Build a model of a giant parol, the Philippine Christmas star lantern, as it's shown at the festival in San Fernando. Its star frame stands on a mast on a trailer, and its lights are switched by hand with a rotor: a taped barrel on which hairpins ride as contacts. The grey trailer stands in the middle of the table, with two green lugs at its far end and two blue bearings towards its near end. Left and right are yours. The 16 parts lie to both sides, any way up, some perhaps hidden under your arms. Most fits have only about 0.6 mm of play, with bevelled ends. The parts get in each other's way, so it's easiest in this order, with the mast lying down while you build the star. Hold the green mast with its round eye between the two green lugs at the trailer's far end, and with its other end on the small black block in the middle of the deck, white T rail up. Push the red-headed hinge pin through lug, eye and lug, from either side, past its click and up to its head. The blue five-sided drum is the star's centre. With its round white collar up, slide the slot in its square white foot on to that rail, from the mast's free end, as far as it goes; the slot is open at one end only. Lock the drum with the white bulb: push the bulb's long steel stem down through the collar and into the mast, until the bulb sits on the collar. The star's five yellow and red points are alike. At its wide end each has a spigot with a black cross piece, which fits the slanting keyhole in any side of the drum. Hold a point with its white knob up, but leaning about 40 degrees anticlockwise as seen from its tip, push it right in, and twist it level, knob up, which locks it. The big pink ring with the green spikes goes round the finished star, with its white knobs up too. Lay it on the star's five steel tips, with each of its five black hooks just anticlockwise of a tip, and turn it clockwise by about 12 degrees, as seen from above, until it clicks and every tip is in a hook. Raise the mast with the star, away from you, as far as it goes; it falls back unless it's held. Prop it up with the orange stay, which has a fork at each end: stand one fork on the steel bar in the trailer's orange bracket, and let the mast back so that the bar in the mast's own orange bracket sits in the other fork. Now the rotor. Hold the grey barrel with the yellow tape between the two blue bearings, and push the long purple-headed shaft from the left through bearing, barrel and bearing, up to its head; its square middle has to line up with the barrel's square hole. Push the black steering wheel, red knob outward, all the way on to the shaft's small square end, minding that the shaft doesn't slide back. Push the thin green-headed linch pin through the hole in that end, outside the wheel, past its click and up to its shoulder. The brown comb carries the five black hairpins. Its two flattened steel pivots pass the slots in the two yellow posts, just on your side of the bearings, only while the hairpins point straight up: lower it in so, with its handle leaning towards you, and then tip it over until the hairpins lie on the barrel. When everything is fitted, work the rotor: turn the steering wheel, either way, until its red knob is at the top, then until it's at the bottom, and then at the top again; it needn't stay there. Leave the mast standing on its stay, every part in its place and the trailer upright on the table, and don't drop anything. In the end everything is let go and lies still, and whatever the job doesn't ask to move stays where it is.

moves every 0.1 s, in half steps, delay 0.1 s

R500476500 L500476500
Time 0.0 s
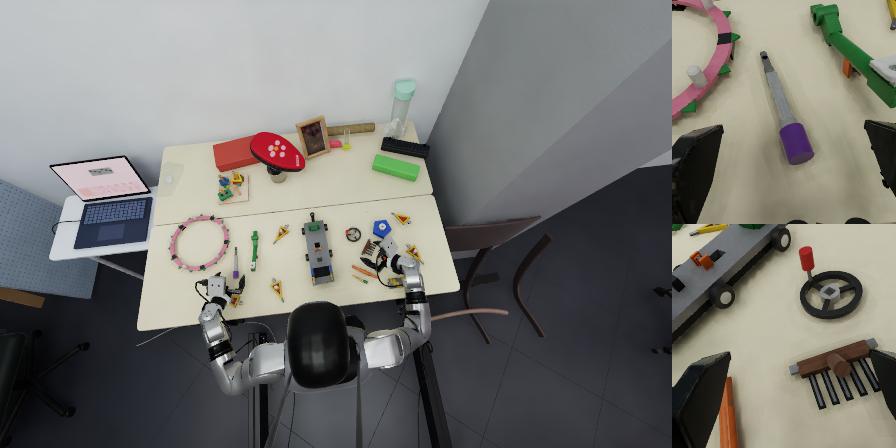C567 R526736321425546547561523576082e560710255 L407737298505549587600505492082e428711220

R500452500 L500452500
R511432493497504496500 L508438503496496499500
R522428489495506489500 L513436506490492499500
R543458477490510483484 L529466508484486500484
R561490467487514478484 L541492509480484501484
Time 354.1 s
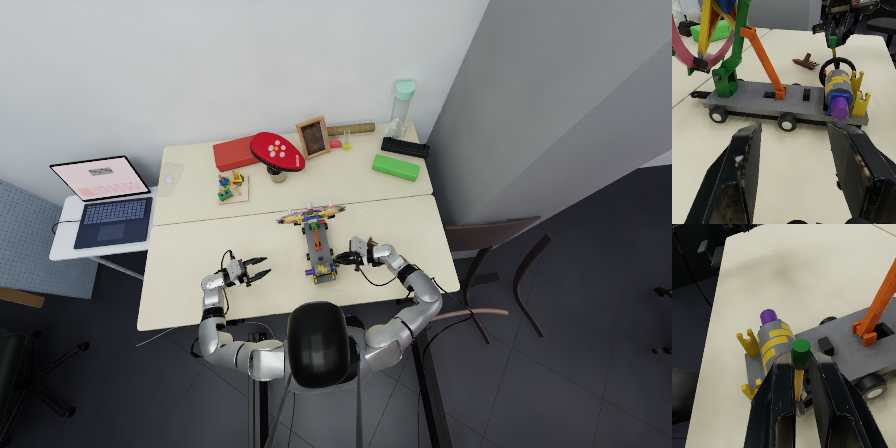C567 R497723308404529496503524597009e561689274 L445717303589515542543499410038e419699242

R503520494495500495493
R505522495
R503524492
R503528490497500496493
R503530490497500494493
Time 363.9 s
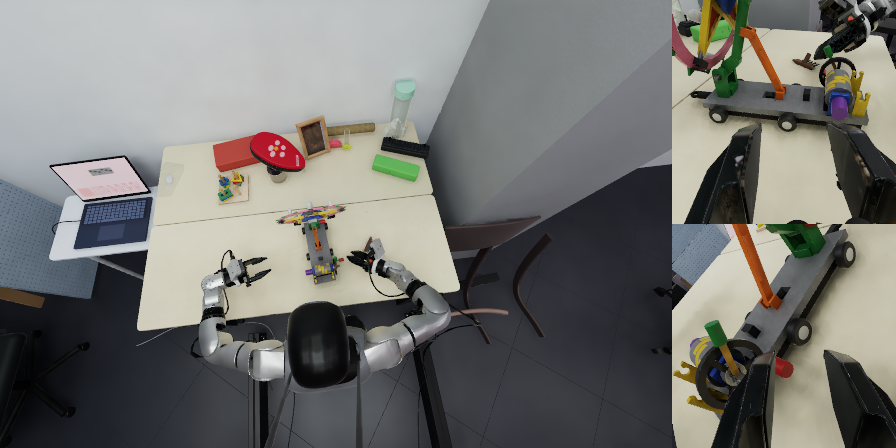C567 R510733316415528545553557563028e567691265 L445717303589515542543499410038e419699242

R516510516494542503500e505522472
R516510514494542501500e506526470
R516506514494542501500
R514500514496540501496
R515504510494542503500
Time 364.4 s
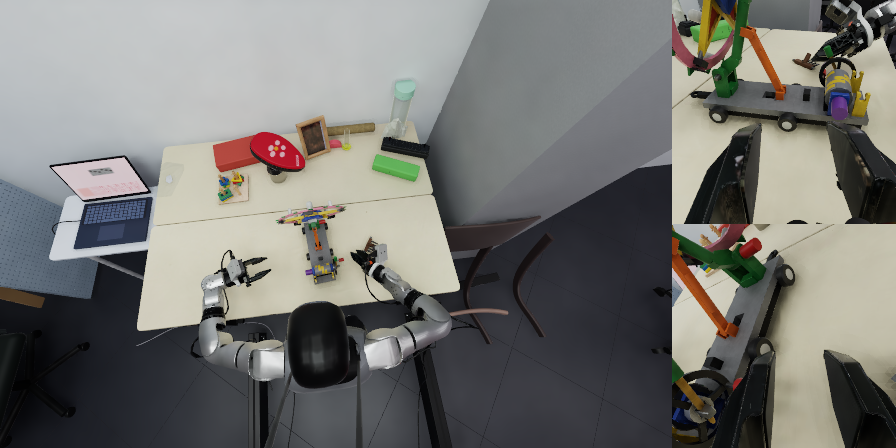C567 R515736320434531569569561539028e568696260 L445717303589515542543499410038e419699242

R515506506492542503500
R517506506490542503500
R518504504490542503500e491532479
R518504502490542503500e489536478
R520500501492540501500
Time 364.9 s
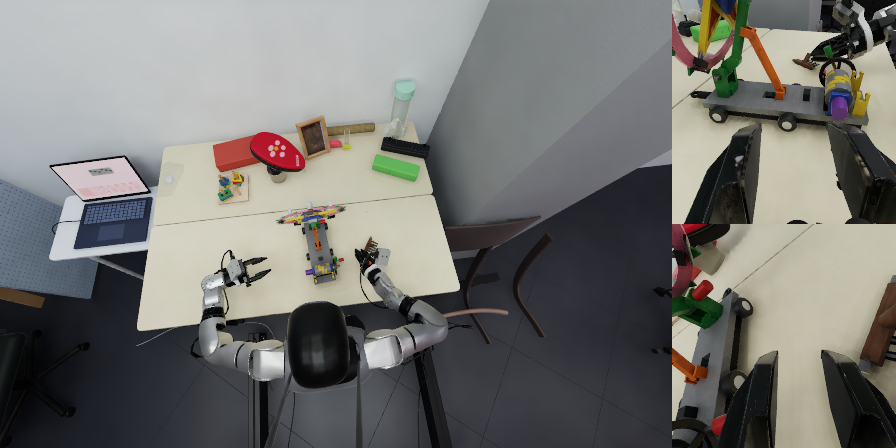C567 R519738322460536584576564508025e567700257 L445717303589515542543499410038e419699242

R522494505494540499500
R520498499492540501500
R521500497490540503500
R521498497490538503500
R519496496490538503500
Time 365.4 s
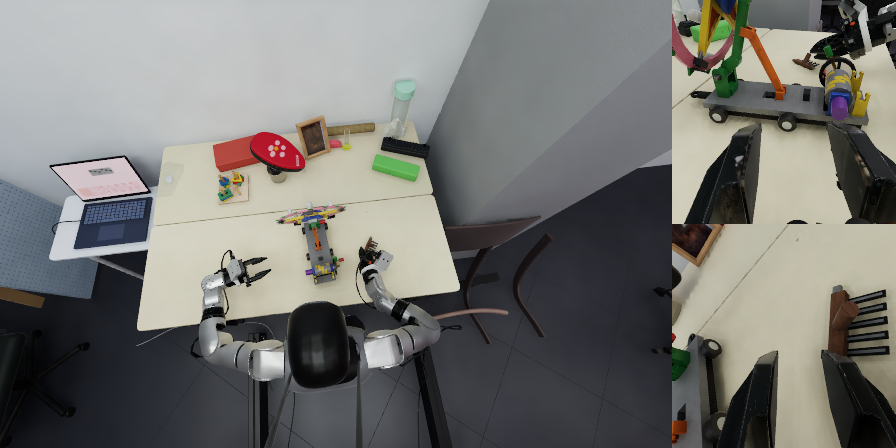C567 R524738323488543589573564478025e563706255 L445717303589515542543499410038e419699242

R510496497496524501500
R511496495496524499500
R513498496494526499500
R509496495494524501500
R513498496492528501500
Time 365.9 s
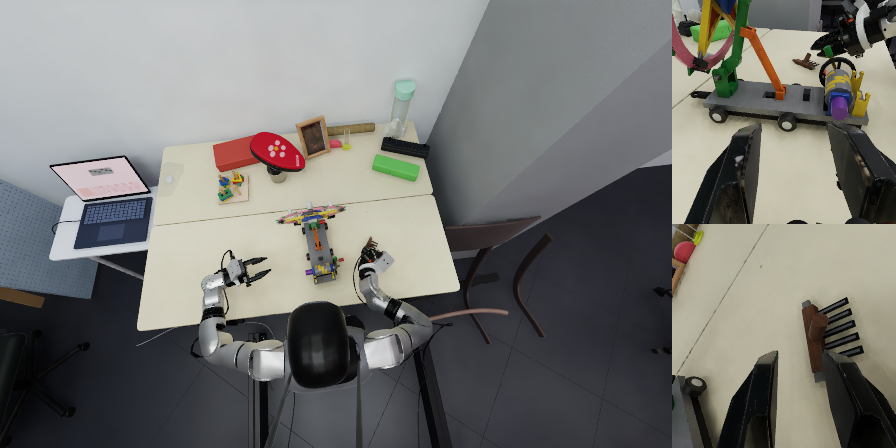C567 R528738323508549587565563458025e559710257 L445717303589515542543499410038e419699242

R515498496490532501500
R509498495494522501500
R507498495498510498500e489512495
R501498496e495508491
R496498498
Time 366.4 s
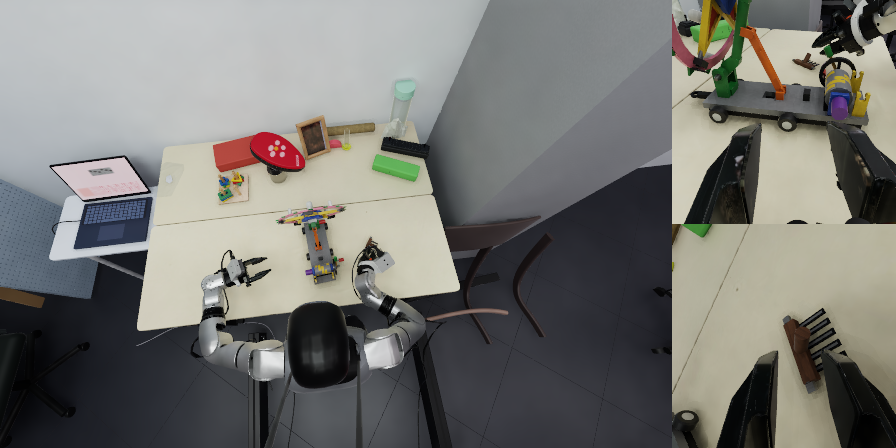C567 R531737323522554581556562444025e556712259 L445717303589515542543499410038e419699242

R496498498
R494498497
R494500497
R495502495
R496502498
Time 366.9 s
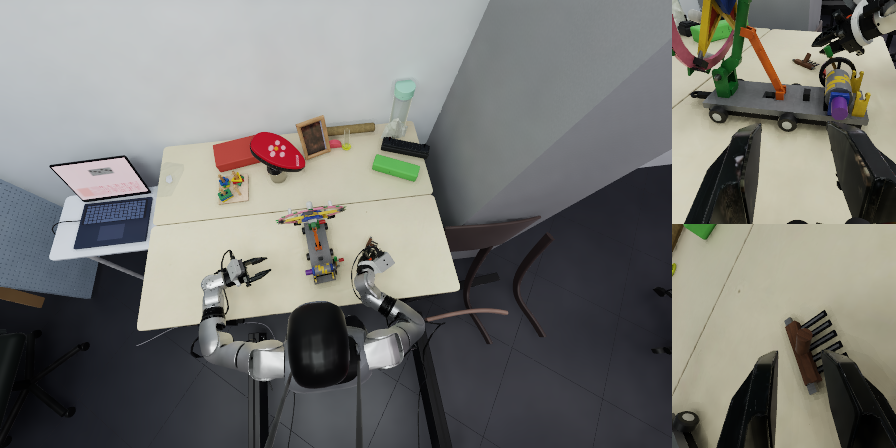C567 R531737323522553582557561445025e555713259 L445717303589515542543499410038e419699242

hold
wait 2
R501512508
R502520514
R504524515
R506520517500502500500
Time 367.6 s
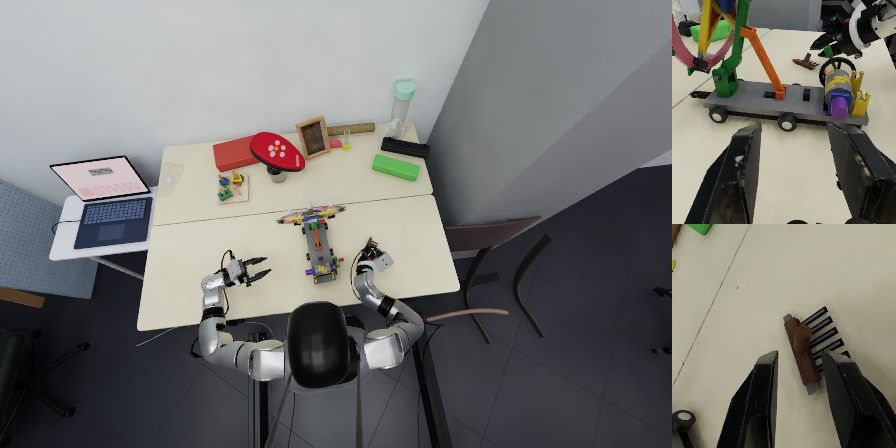C567 R530739324522553582557561446025e554714259 L445717303589515542543499410038e419699242

R506516517
R506514515
R505508511
R504508513
R506508515
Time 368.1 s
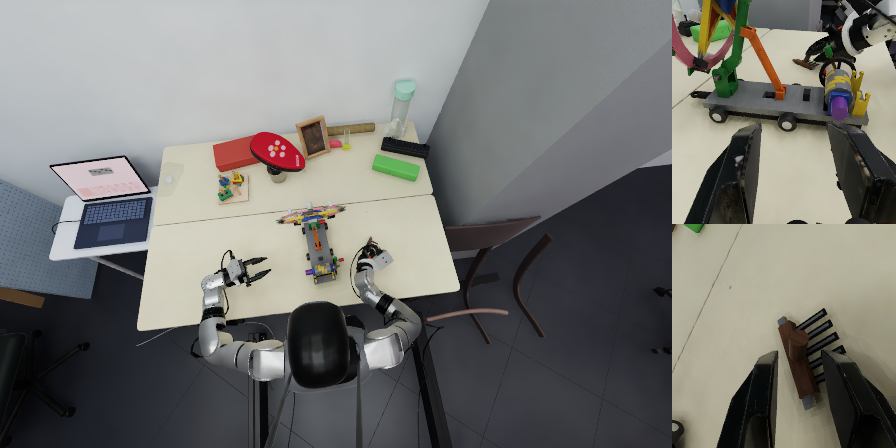C567 R531742327522553582557561445025e553714259 L445717303589515542543499410038e419699242

R508508517
R506506513
R505502507
R504500502
R504498502
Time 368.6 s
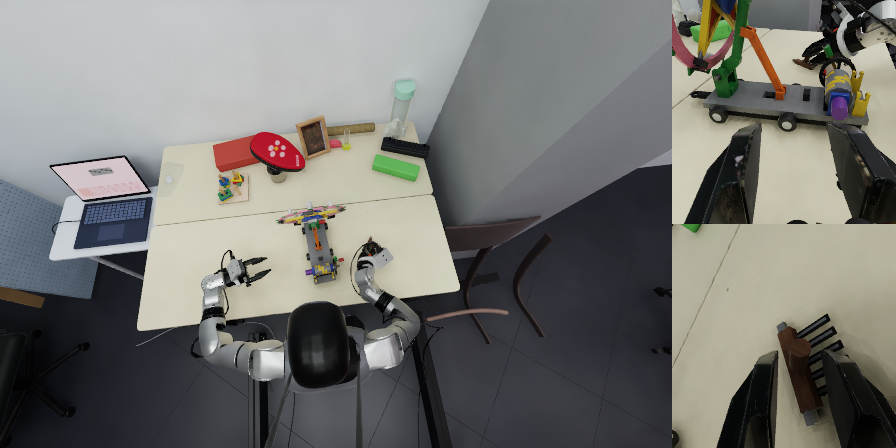C567 R531744329522553582557561445025e552714260 L445717303589515542543499410038e419699242

R504498502
R502498502500502500475
R502498502500502500476
R502500502500502500489
R502500502500502500491
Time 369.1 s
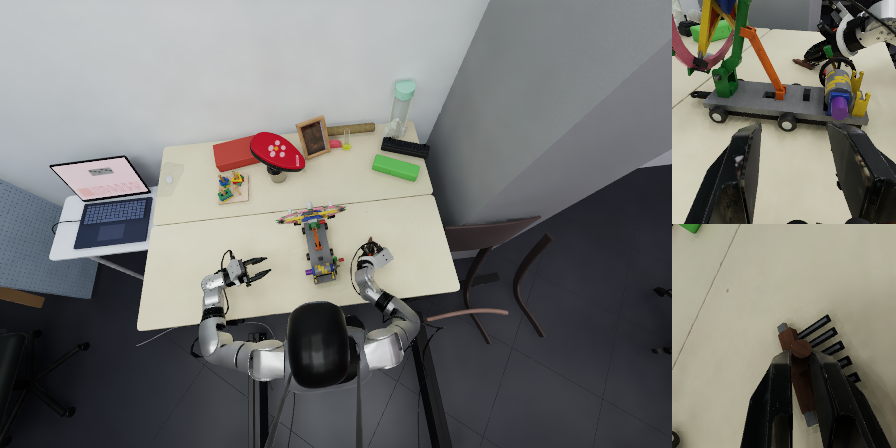C567 R531743329522553582557561445011e552714260 L445717303589515542543499410038e419699242

R502500500500500500491
R500500500500500500491
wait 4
R500482500
R500464498
R497452496507496495490
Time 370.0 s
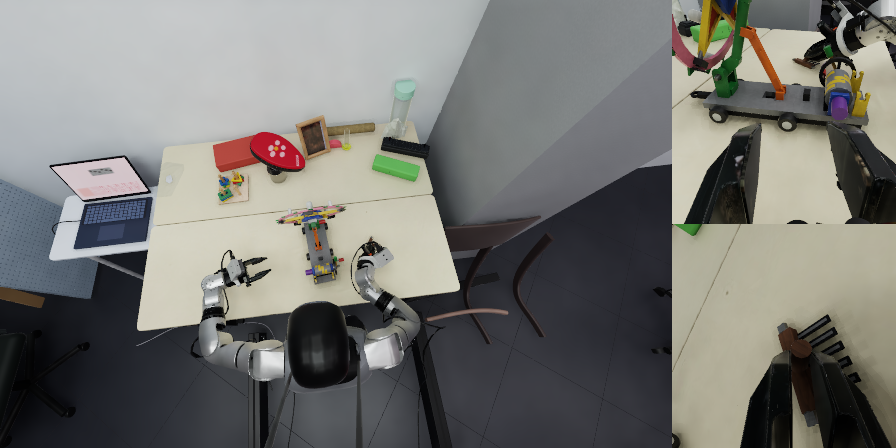C567 R532742329523553581556561444011e553714260 L445717303589515542543499410038e419699242

R493450493515490490490
R487454488525486481490
R482462482531482478490
R479466477533480476490
R477466477535478476490
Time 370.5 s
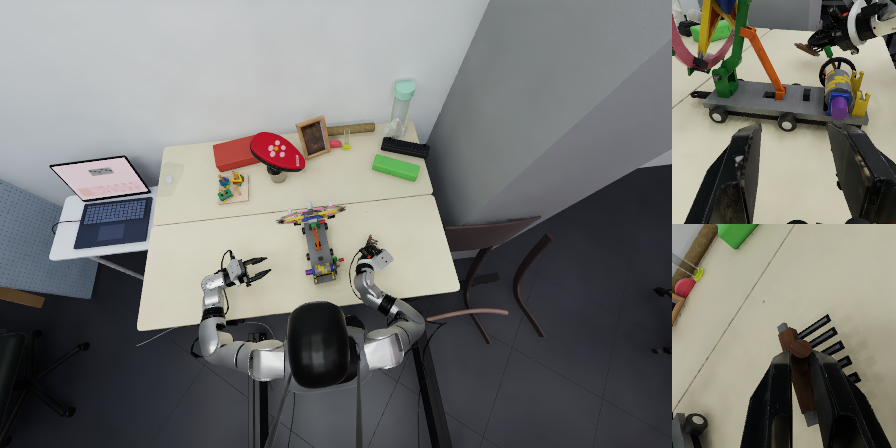C567 R530733326520540590566562458011e555713259 L445717303589515542543499410038e419699242

R473466476535476476490
R473466476535476476490
R471468476536476474490
R471472476535474476490
R471476476534474474490
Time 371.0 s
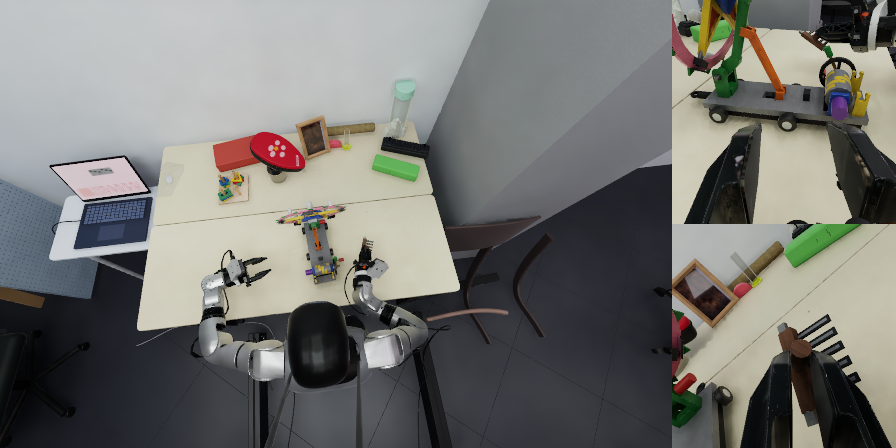C567 R524727322509513599582556486011e557713254 L445717303589515542543499410038e419699242

R471480474532474474490
R469480474532474474490
R471484474530474473490
R471486476530474473490
R469488474528472473490
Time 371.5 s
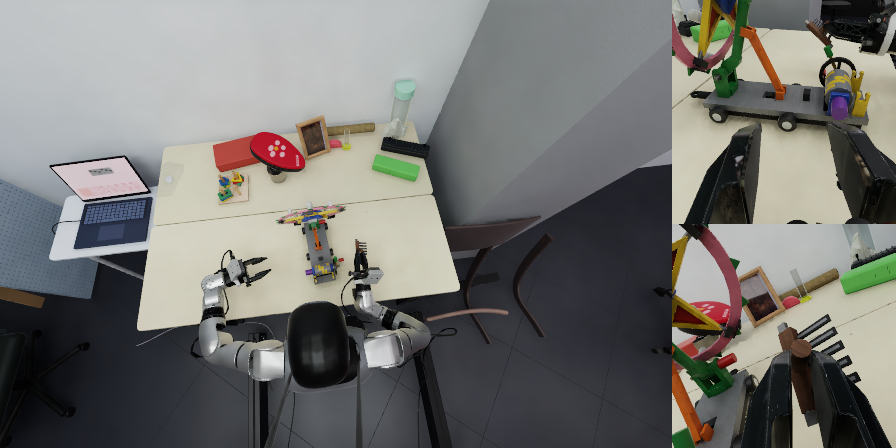C567 R518722317490489599591540514011e558713252 L445717303589515542543499410038e419699242

R469490474526472473490
R469492474526472473490
R469494474524472473490
R469494474524472471490
R469494474524472471490
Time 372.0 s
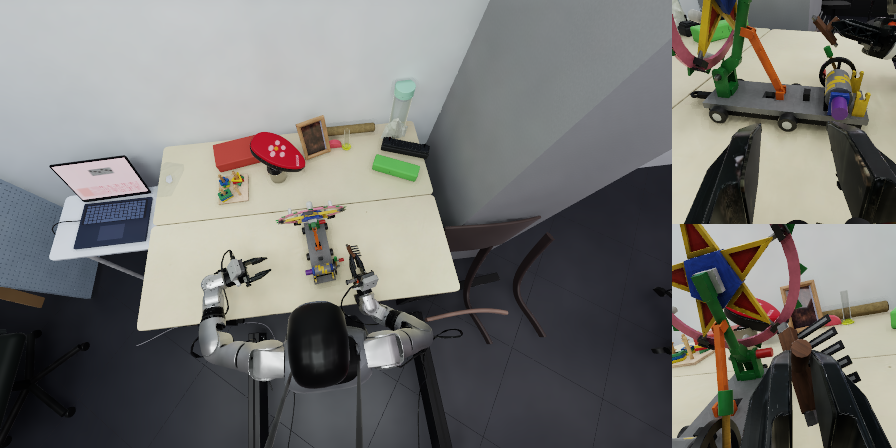C567 R512718313467474591591517538011e560711252 L445717303589515542543499410038e419699242

R469494472522472471490
R471496472522472471490
R471498472520474468490
R469500472518474468490
R469502472518474468490
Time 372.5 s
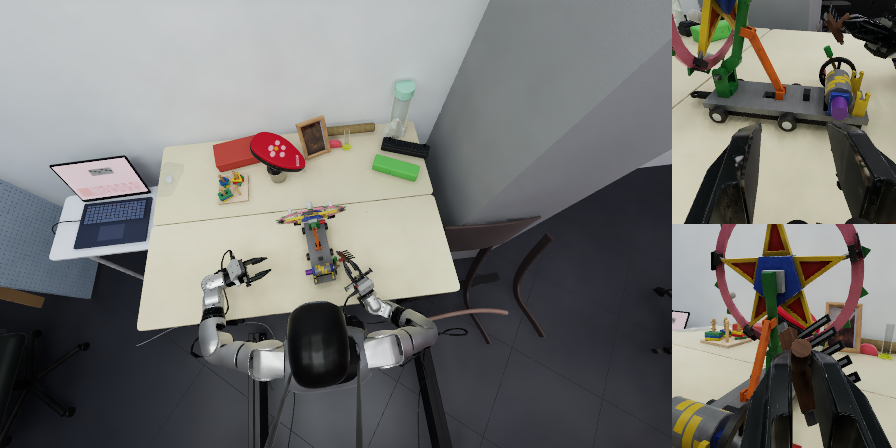C567 R506716307443469576582489557011e563708254 L445717303589515542543499410038e419699242

R467502472518474468490
R469504472516474466490
R470506470516476466490
R470508470514476466490e512480502
R470510470514478466490
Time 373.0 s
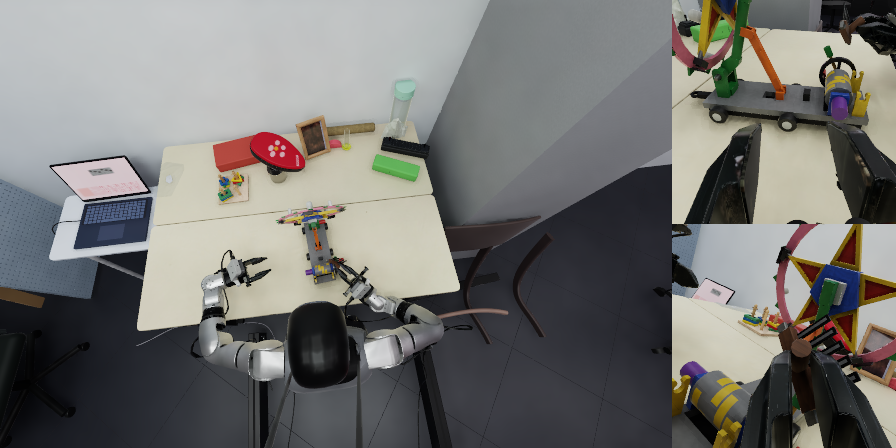C567 R499716302422476558562461568011e565703256 L445717303589515542543499410038e419699242

R473508474517480464490
R473512474517480462490
R473514476515482462490
R474520479513484463490
R480522481510488467490
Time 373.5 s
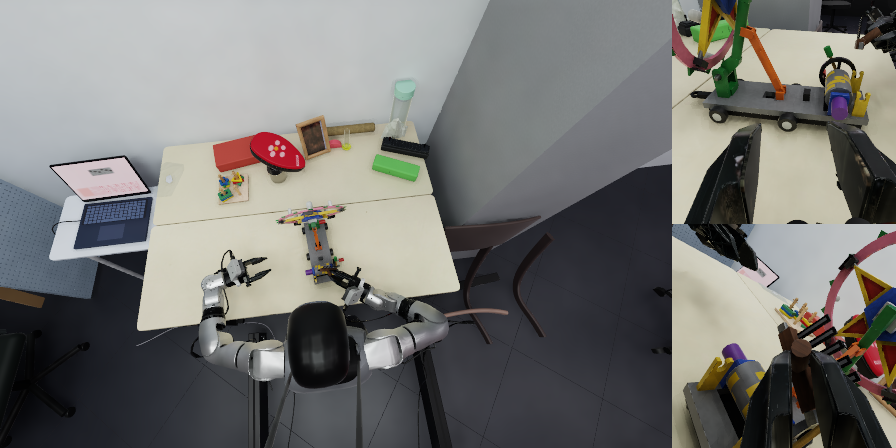C567 R492718296410493542537438569011e567699258 L445717303589515542543499410038e419699242

R486522486507490473490
R489520491505492478490
R493520493504494482490
R495522495502496482490
R495520495502496482490
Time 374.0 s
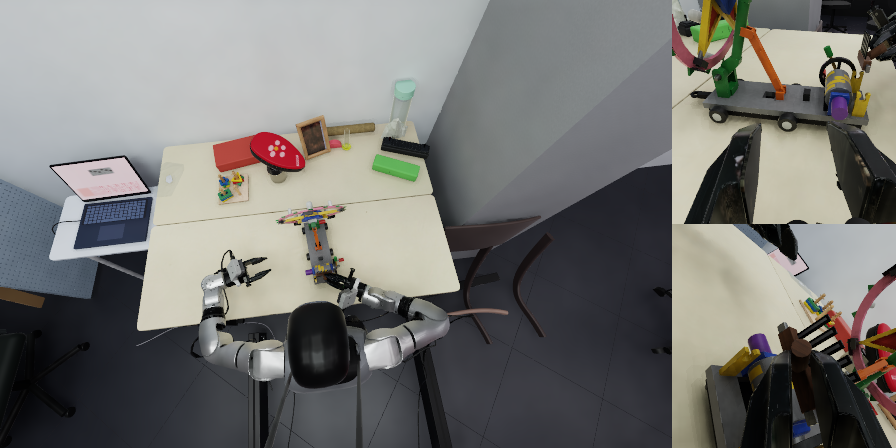C567 R489721294407507535520428567011e567697260 L445717303589515542543499410038e419699242

R495518495502496482490
R497514496502498488490
R500508498
R502504500
hold
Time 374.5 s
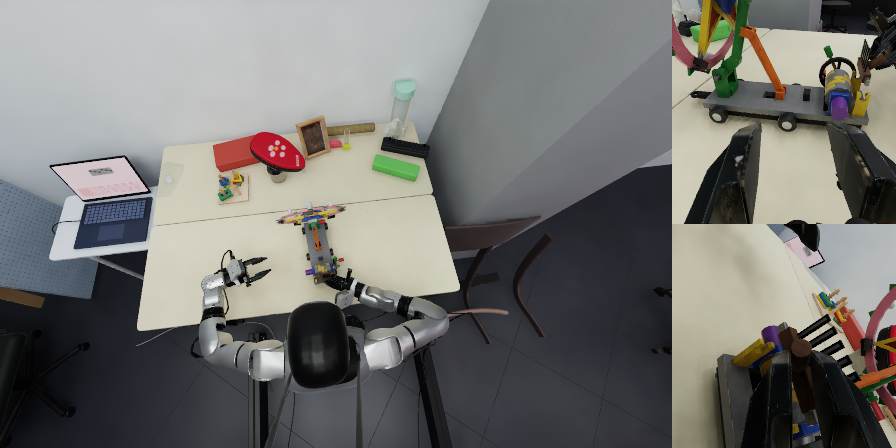C567 R488724293407514533512425566011e567697261 L445717303589515542543499410038e419699242

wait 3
R504506499
R506508499
R506512499
R504516501
R502514500
R500514500
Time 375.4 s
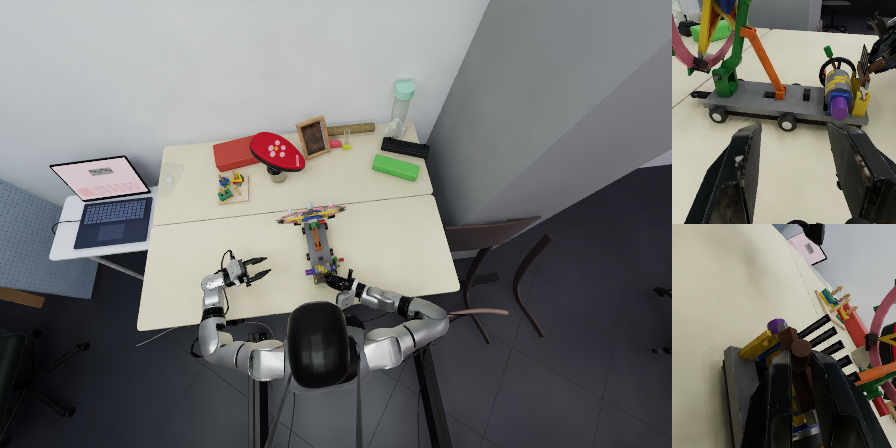C567 R489726293407515533511426566011e567697260 L445717303589515542543499410038e419699242

R500514500
R498516500
R498518500
R500518500
R500514500
